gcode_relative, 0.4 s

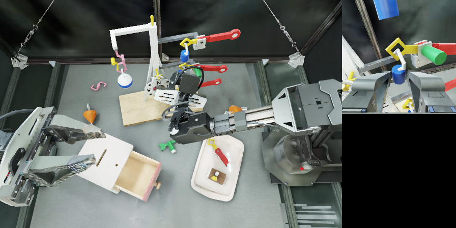R 221 -74 203, 98 -6 -18, -10 -97 -20, 22. L -100 78 500, 3 -96 27, 96 -5 -28, 33. Camera -196 -27 821, 42 -2 -91, -2 -100 1

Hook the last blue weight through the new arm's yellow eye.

T1 G91 G1 X-1.6 Y-3.0 Z-10.2 A-6.1 B3.5 C0.0 S8.9
T2 G91 G1 X0.0 Y0.0 Z0.0 A0.0 B0.0 C0.0 S33.8
